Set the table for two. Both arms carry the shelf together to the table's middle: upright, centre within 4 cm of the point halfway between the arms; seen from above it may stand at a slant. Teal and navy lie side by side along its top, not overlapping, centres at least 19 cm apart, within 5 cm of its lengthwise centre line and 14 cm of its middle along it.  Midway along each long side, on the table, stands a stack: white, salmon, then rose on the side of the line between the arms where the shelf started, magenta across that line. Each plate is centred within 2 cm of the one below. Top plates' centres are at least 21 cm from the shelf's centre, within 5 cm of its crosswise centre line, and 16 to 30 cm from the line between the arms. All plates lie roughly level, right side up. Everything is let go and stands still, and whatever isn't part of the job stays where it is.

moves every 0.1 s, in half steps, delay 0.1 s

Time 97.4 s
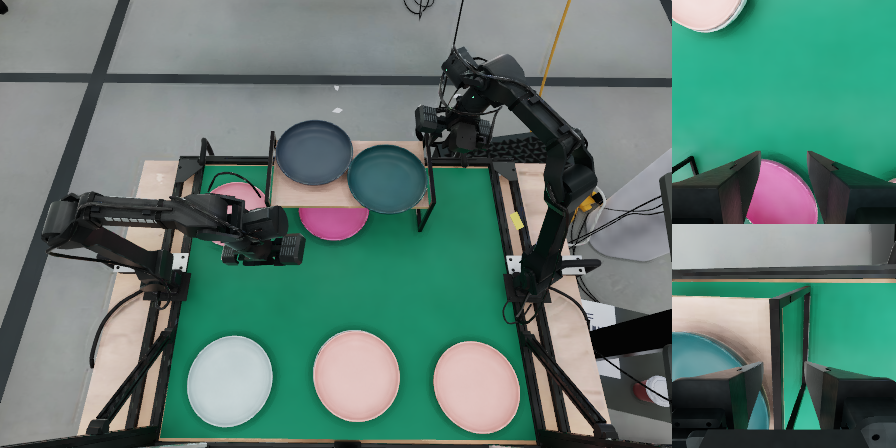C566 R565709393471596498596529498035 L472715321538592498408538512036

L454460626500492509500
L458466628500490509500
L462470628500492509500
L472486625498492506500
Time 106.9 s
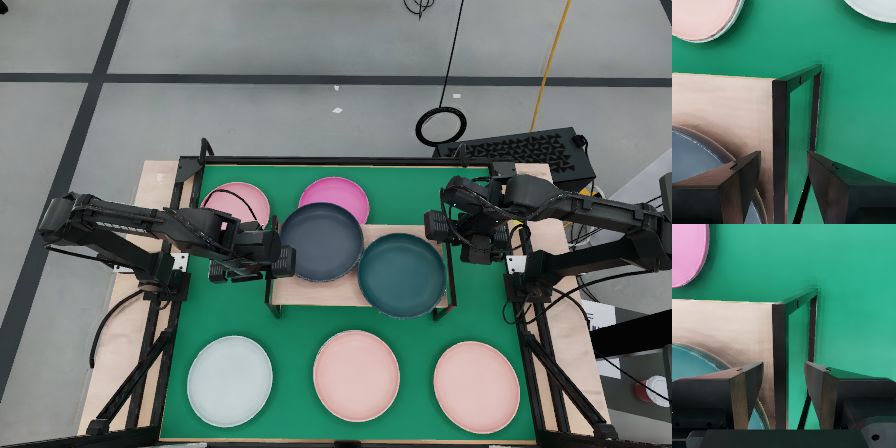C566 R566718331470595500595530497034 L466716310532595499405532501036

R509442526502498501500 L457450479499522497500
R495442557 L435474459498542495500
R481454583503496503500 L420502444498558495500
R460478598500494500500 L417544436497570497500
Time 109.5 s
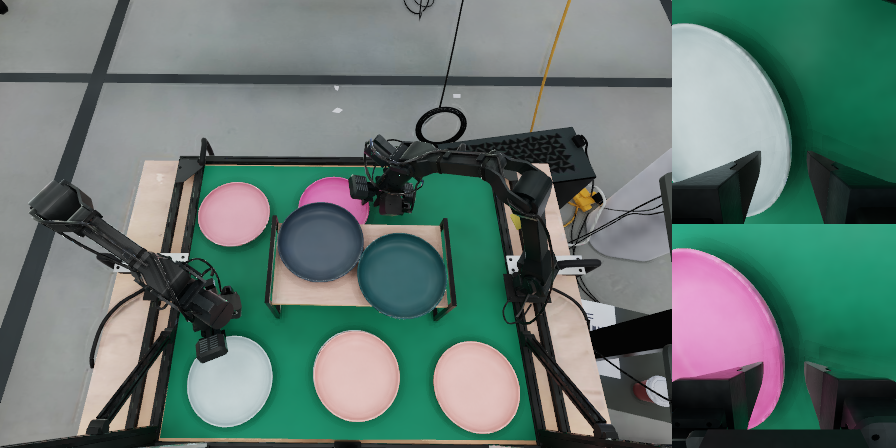C566 R525753373460592495591540509034 L434752279515591462466541585036

R496510500 L499510497
hold
hold
hold
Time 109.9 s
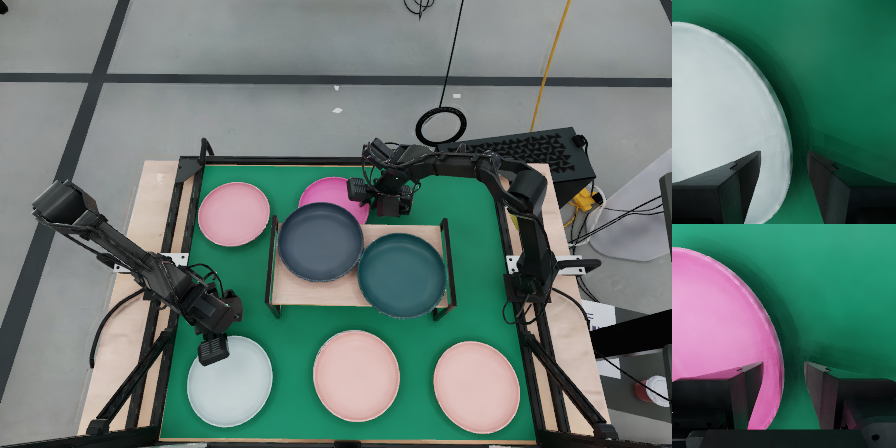C566 R524755373460592495591540509034 L434754278515591462467541585036

hold
R500500500502500501465 L502500501500500500464
R500500500500500500465 L500500500500500500464
R500502500501500498478 L500500500500502500477
R500500500500500500494 L500500500500500500495
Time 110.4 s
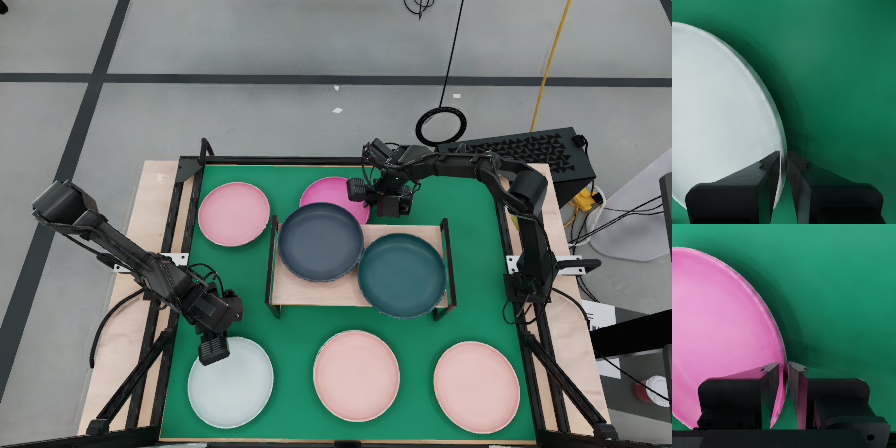C566 R524755373460591495591541509007 L434754279515591462466541585005

R501502498500500500494
R500500500500500500494
R503492499 L503488503
R503482497 L507476505496500498496
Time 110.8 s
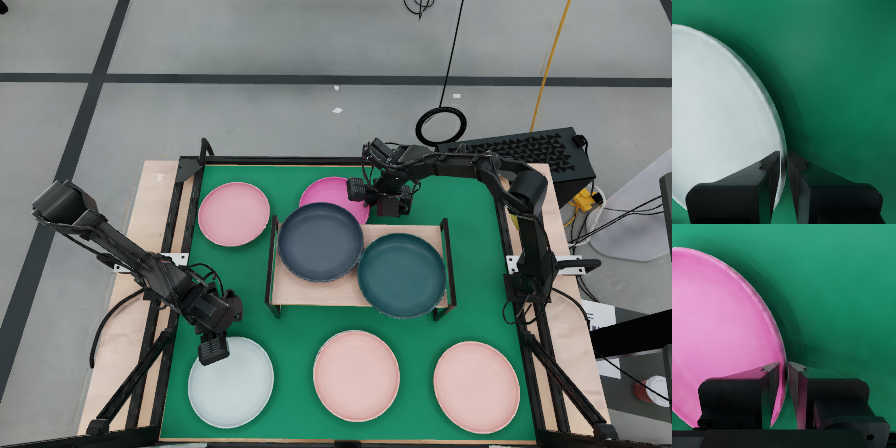C566 R524755373460591495591541509006 L434753279515591462466541585005

R508464492500500504494 L511458509494500498496
R508448491499500506494 L515442511493502497496
R509440489499498506495 L510450511494500498496
R509440489499500506495 L508464508496500498496
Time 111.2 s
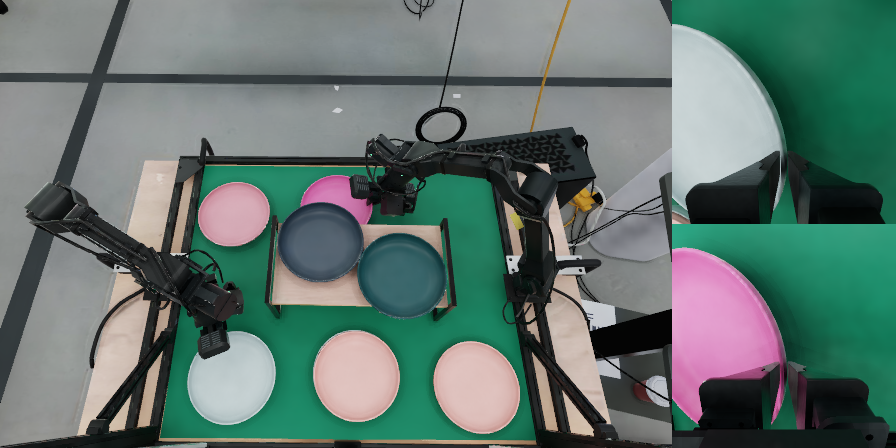C566 R526748372458591495590542509006 L436745281516590459467544583005

R506454492 L504482502
R502468494 L502492501
R502484496
R498490499
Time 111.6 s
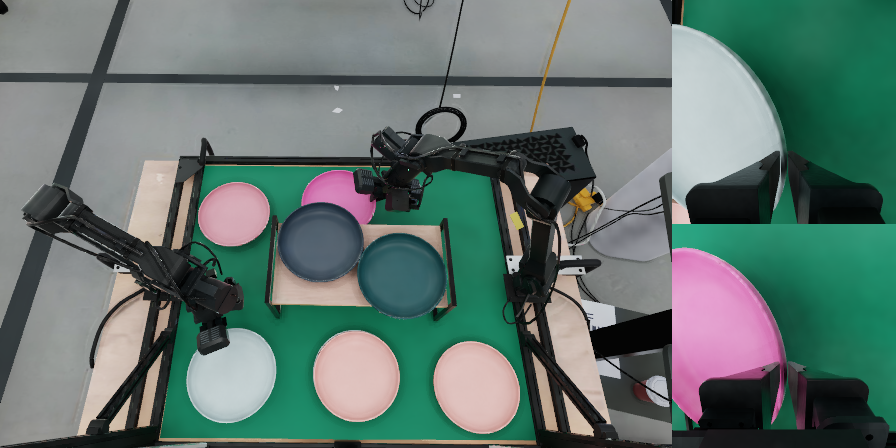C566 R527740370457590495590544508006 L437742282517589458466545583005

hold
hold
R499496502
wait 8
R512490507
R523480517
R550458537500498500495
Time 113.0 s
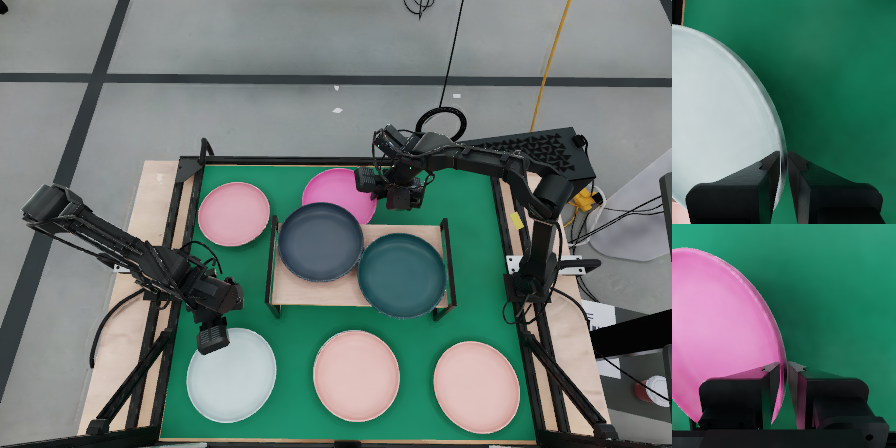C566 R528738371456590495589544508006 L437742282517589458467545583005

R569444547
R581432555
R583432555500498500495
R569432528
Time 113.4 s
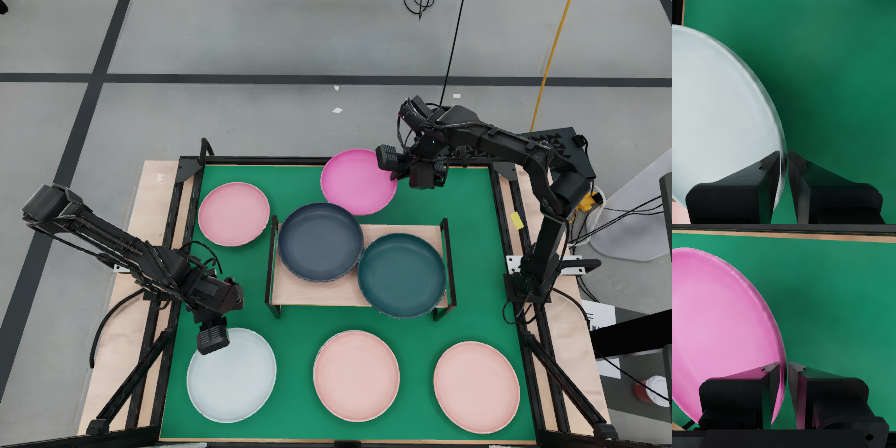C566 R542726381456590494589545509006 L437742282517589458467545583005

R555434500500496500495
R527440448
R507444414
R495448391501498498495
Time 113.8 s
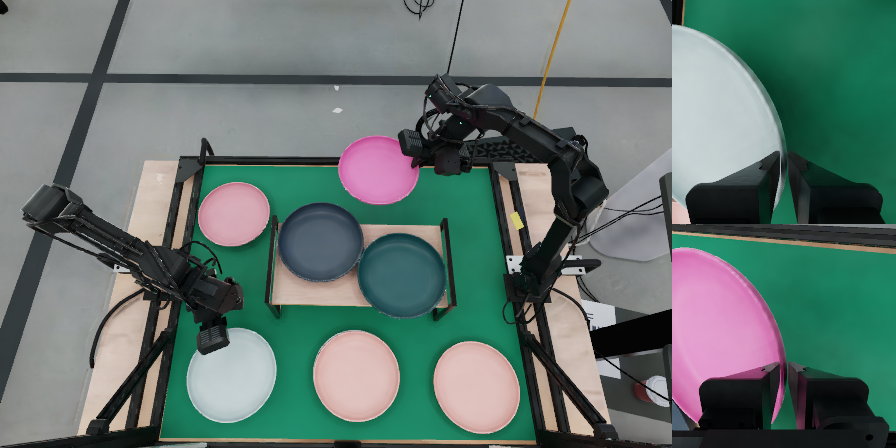C566 R550713377456589493589545511006 L437742282517589458467545583005

R494446388501498498495
R494446388498498499495
R494448388498498499495
R493448390
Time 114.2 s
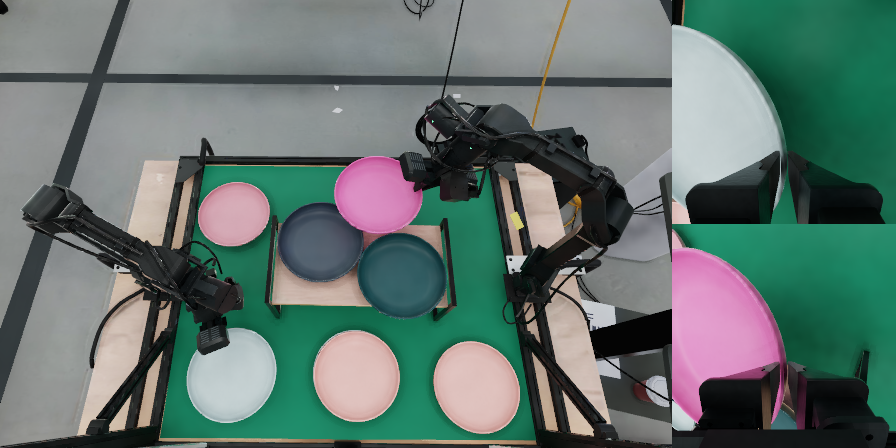C566 R548701355456590492589544513006 L437742282517589458467545583005

R493450390500498500495
R485468389
R479484388500498500495
R470510387501498498495
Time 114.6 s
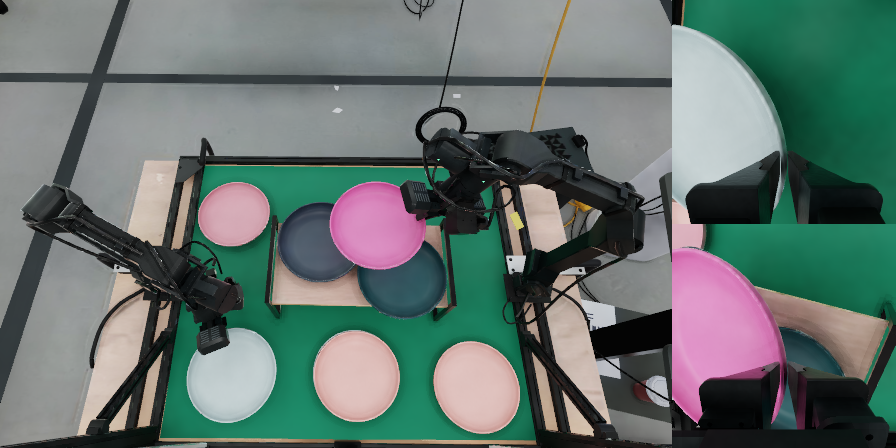C566 R545693332456590492588544515006 L437742282517589458467545583005

R466526387501498498495
R462532387500498500495
R462532386
R462532387500498500495
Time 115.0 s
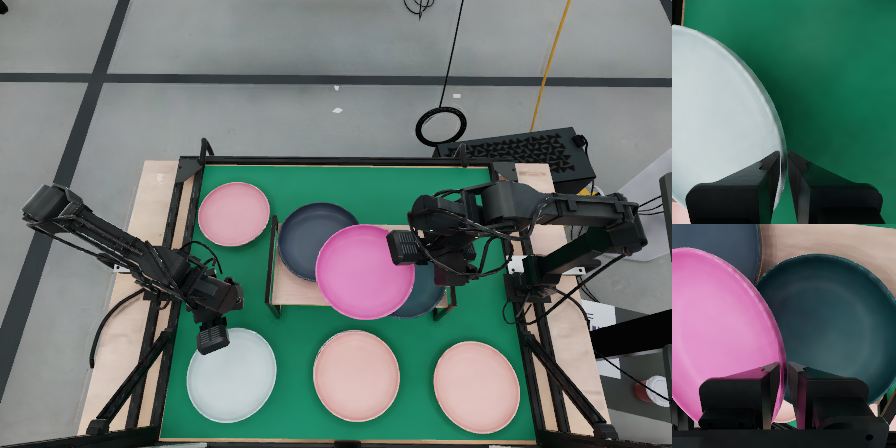C566 R538697309457590491588544516006 L437742282517589458467545583005

R462532387
R462532387498498499495 L502482501500498500496
R463532388 L502466505500494500496
R477554407500498500495 L503428512500486500496
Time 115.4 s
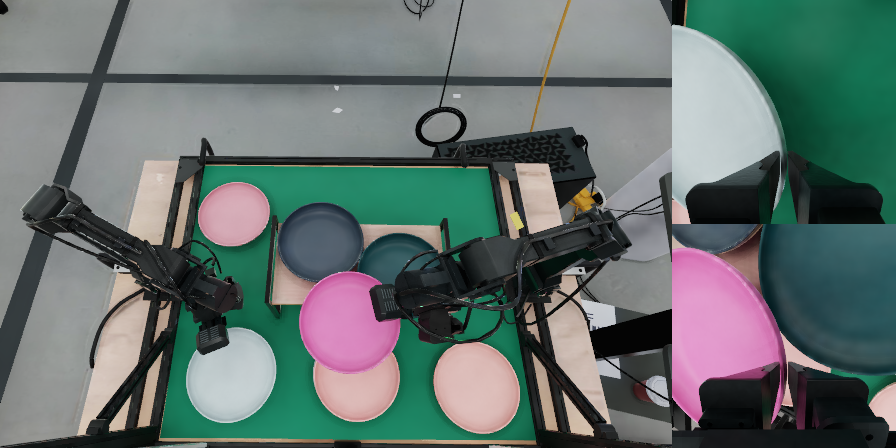C566 R531704286457590490588544518006 L437740282517589458466545583005

R491570424 L505402518500478500496
R513596451500498500495 L508384521500474500496
R527610468500496500495 L508380523500474500496
R532616481 L513392536500476500496
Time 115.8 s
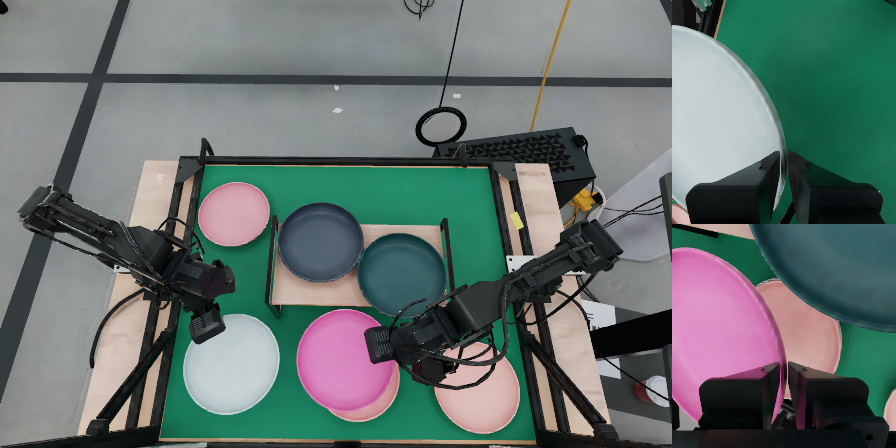C566 R531720272457590489588544520006 L438720285523589461454545577005

R529612484 L519406547500476500496
R518590488 L529438574502476501496
R509572493 L539460595502476501496
R503544497 L546478611502476501496
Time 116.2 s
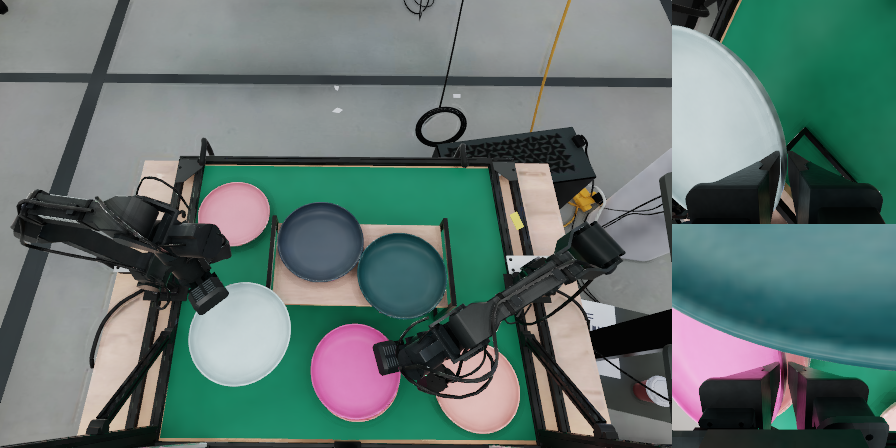C566 R536740269457590489587544520006 L443703297529589466442545568005

R502526501 L547482612500476500496
R500508500 L547486614499476502496
L548484615500476500496
L547484614502478501496
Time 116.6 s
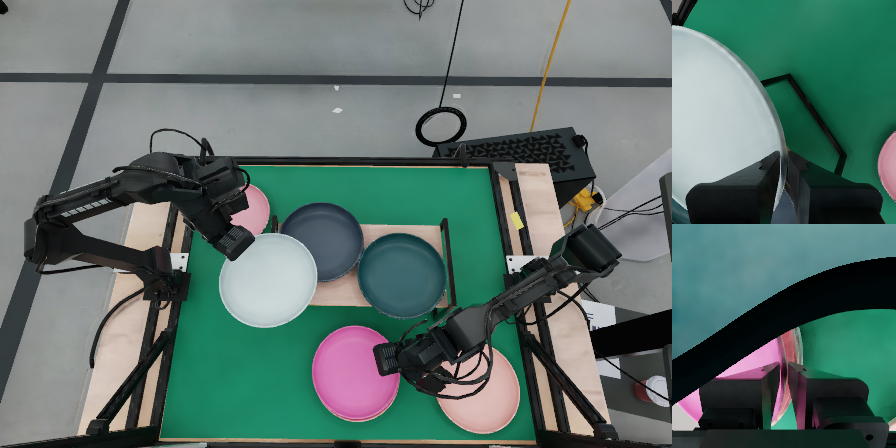C566 R536745269457590489587544520006 L453700320534590472431544557005

L548484615500478500496
L549490613500474500496
L551496614500472500496
L555502611500472500496
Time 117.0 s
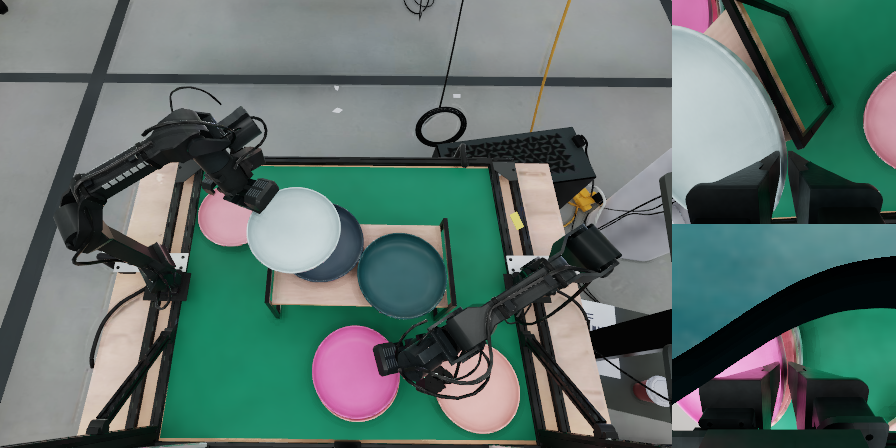C566 R536745269457590489587544520006 L463698343538590478422544545005

L556506612500470500496
L556510612502468501496
L557508614502468501496
L555512609500470500496
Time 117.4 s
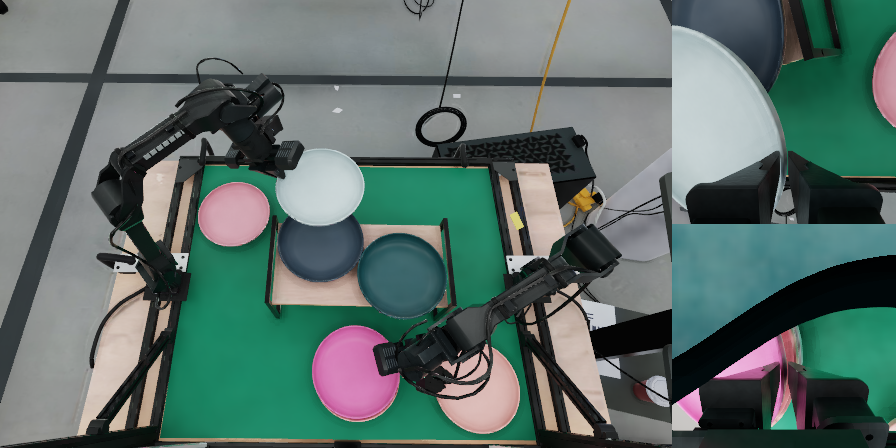C566 R536745269457590489587544520006 L474699366541590487414543528005

L554516602500470500496
L547542573500472500496
L545566548500474500496
L539598517498478499496
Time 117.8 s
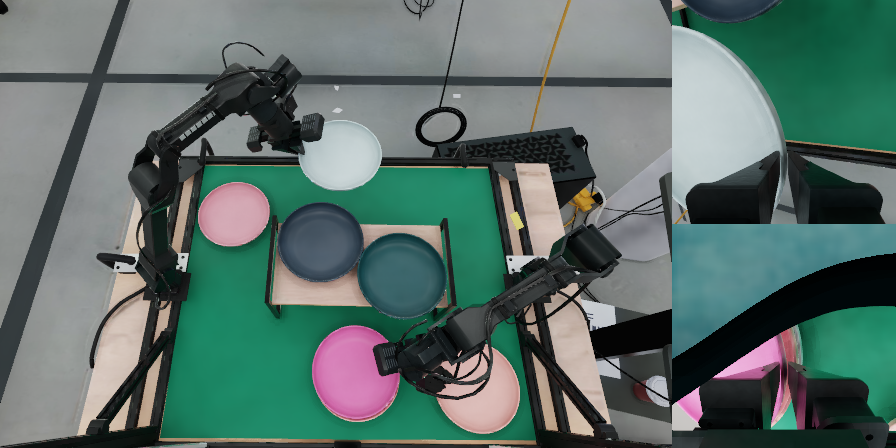C566 R536745269457590489587544520006 L484706384543590496410543510005

L534612497498482499496
L532622488498482499496
L531618485500482500496
L527614488500484500496
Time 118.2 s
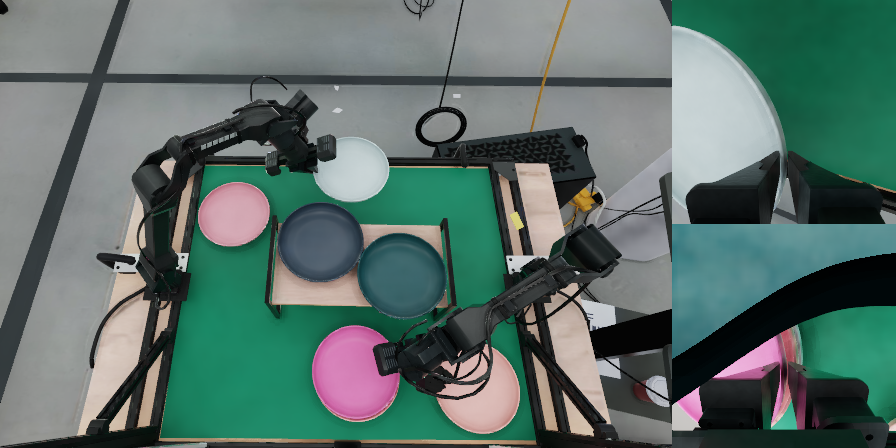C566 R536745269457590489587544520006 L491728383543590501410543497005

L524608491500486500496
L515588496500490500496
L508568497
L503540499
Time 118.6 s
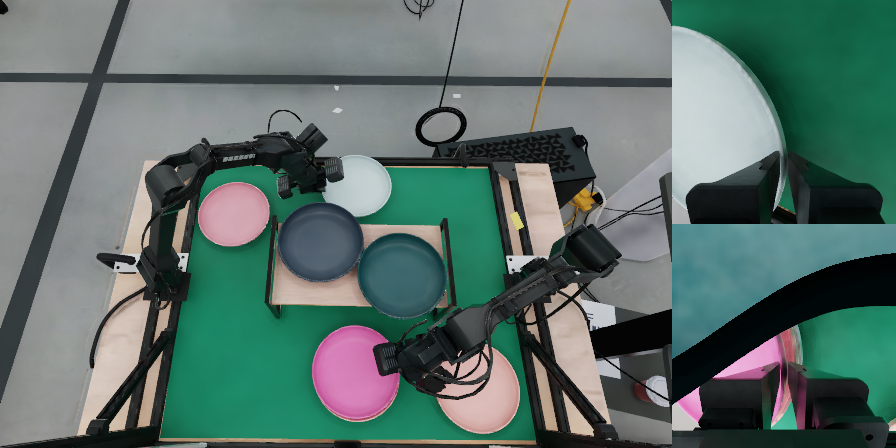C566 R536745269457590489587544520006 L494748381542590505410543490005

L503522499
L502508501
hold
hold
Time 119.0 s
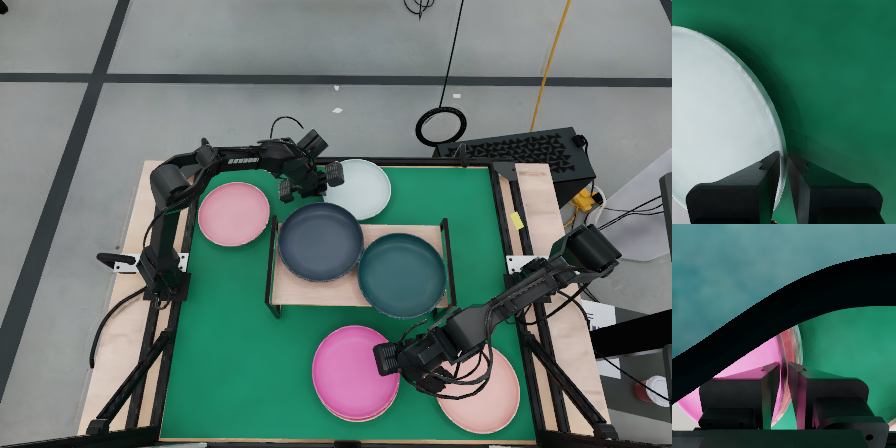C566 R536745269457590489587544520006 L495752381543590505410543490005

hold
hold
R502496501500498500531 L496498498499500502532
R504492502500498500531 L496494500500500500532
R521474502501496498524 L487476501500502500524
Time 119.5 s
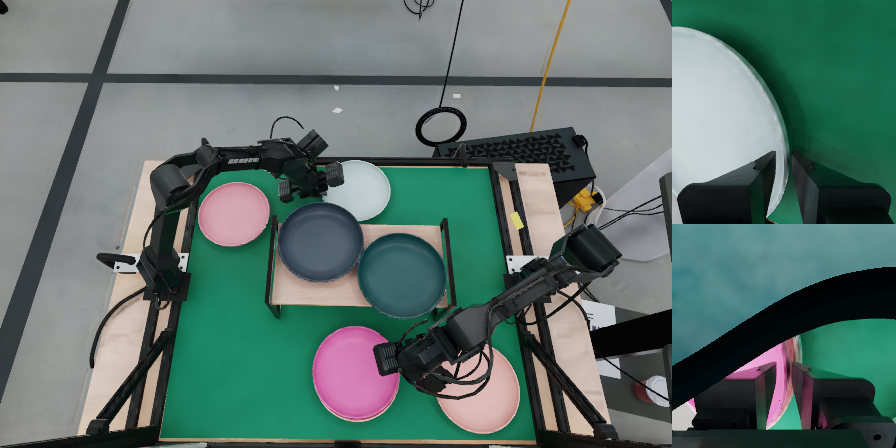C566 R536744269457590489587544520021 L494752381542591505410542490021

R533458505501492498505 L477460497500504500505
R565454506502474496500 L454444500500518500500
R593458506501456494500 L435436505502532501500
R618478510499438493500 L412446512501552503500
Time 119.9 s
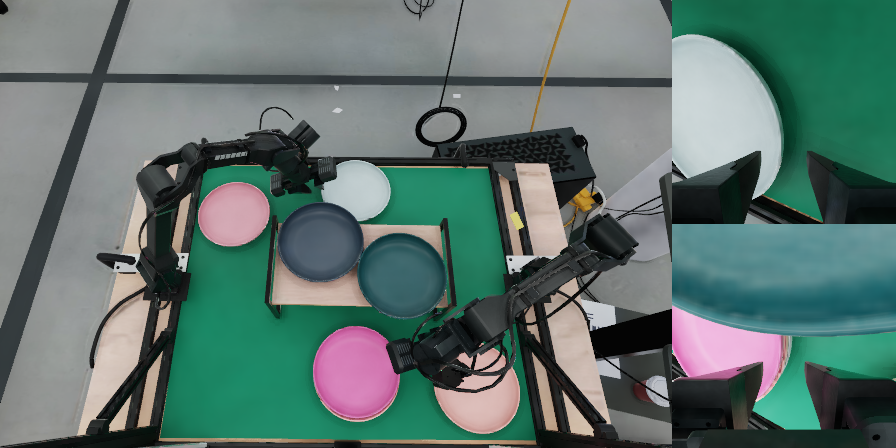C566 R545736270460590485585543530035 L488744381542591501410542497035

R627492514498428495500 L400456515503564503500
R630514526499426497500 L392472519501570503500
R630528537503426499500 L389482520501570503500
R622544544504430502500 L386492521501570503500
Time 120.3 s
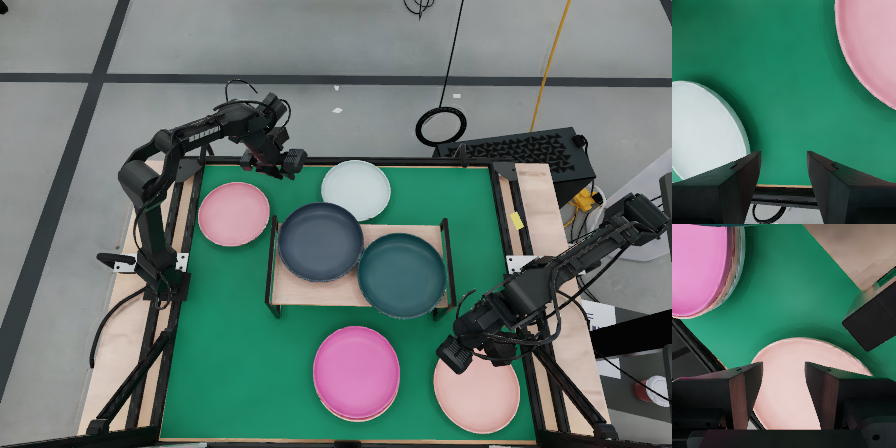C566 R570735274475591467563541566035 L468736385538591484416541535035

R613550547507434503500 L385500520501572503500
R581546535506452502500 L385512520501570503500
R553536523501466503500 L387520519501570503500
R524518510499484502500 L394530519502568501500
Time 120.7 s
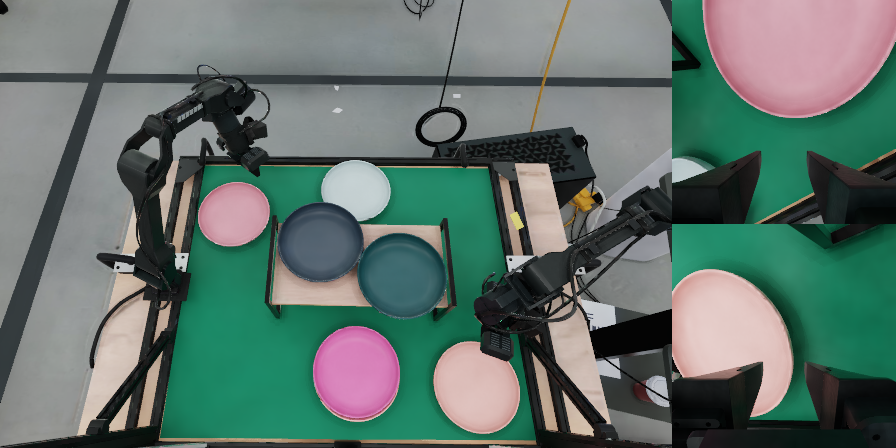C566 R590743281488592463531539587035 L445736389525592469443540571035

R507508503 L401538516499566502500
L430532511499548502500
L453524508502532501500
L479510504502514501500
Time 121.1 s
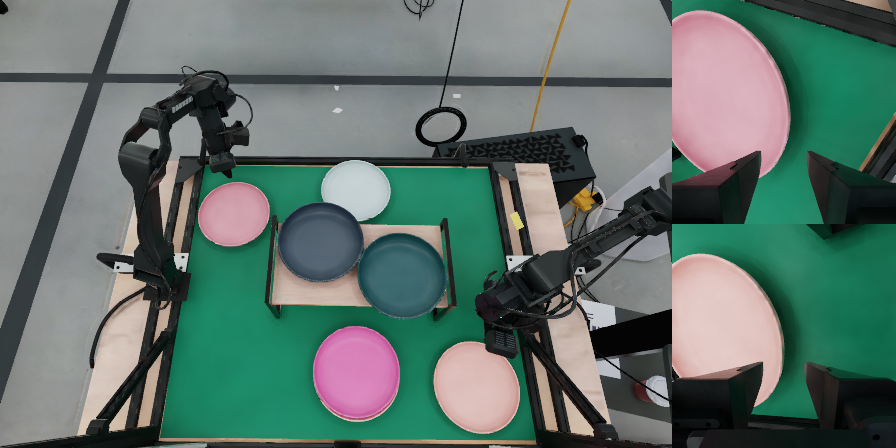C566 R591744282489592461526540588035 L428743392511592462474540588035

L493504501
hold
hold
hold
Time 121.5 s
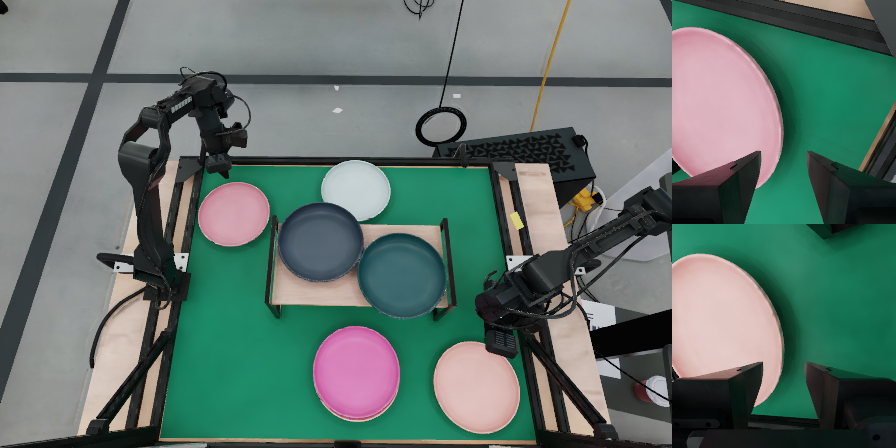C566 R591744282489592461526540588035 L426744393510592462478539589035

hold
R501512494 L501514494
R498526488 L502526490
R497540481 L504542480
R494550478 L505550478
R496540483 L504540480
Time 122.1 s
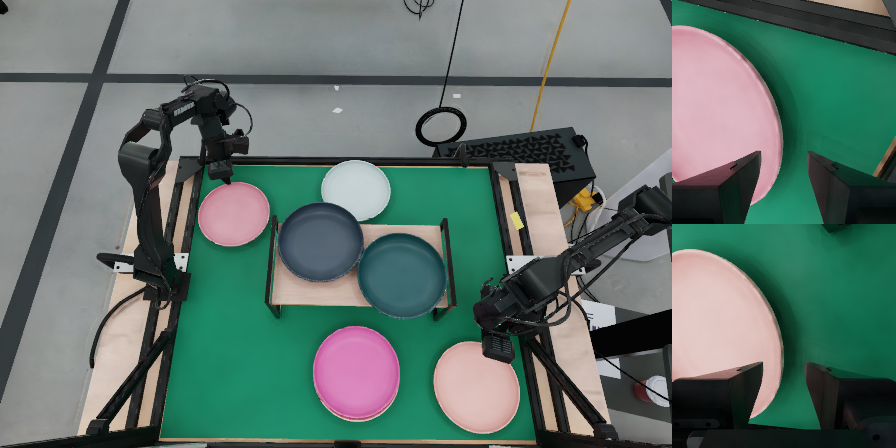C566 R591750280490592462526540588035 L426750390509592462478539589035

R496524489 L502524490
R497508497 L502508496
hold
hold
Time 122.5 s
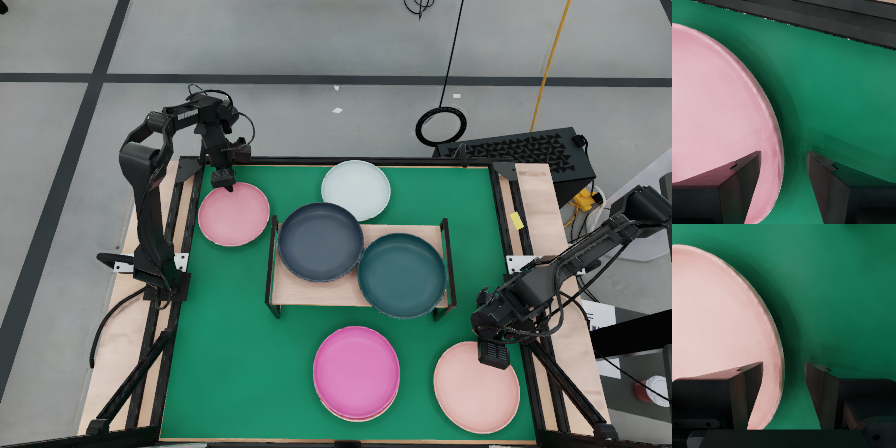C566 R590755278489592462526540588035 L427754388509592462478539589035

hold
hold
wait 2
R501500498499500497465 L501502498498500499465
R500500500501500498465 L500500500498500499465
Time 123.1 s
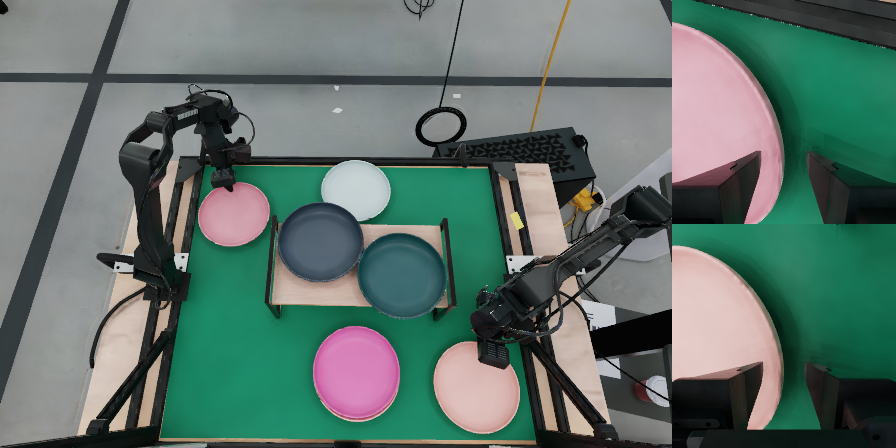C566 R590755278489592462527540588029 L427754388510592462478539589029

R500500500500500500477 L500500500500500500478
R500502500500500500495 L500502500500500500495
R502502501501500498495 L498502499499500502495
R502500501501500498495
